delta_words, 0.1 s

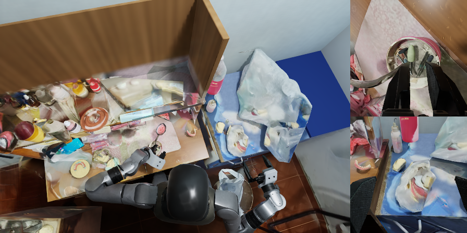R 339 897 93, -27 26 93, 96 2 28, 82. L -84 1015 146, 29 91 29, -49 40 -77, 15. Camera 1081, 1 95 30, 100 -1 0

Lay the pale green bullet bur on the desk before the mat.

R right 0 L left 1 up 3 away 6 tipaway 2 close 1
